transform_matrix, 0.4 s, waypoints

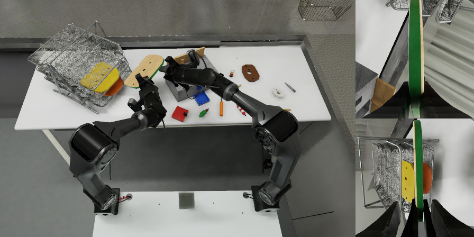R 423 74 243, 53 70 -47, -19 -44 -88, 33. L 424 149 199, 94 20 -30, 18 45 87, 12. Camera -141 47 895, 49 -2 -87, -3 -100 1
right matrix: 0.823 -0.191 0.535 0.423 -0.559 -0.438 0.704 0.074 0.100 -0.879 -0.467 0.243; gripper: 0.033
left matrix: -0.304 0.183 0.935 0.424 0.871 0.450 0.195 0.149 -0.385 0.874 -0.296 0.199; gripper: 0.012

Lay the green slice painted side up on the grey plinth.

right matrix: 0.823 -0.190 0.536 0.427 -0.559 -0.440 0.703 0.077 0.102 -0.878 -0.468 0.237; gripper: 0.034
left matrix: -0.275 0.186 0.943 0.425 0.886 0.430 0.174 0.142 -0.373 0.883 -0.283 0.203; gripper: 0.000
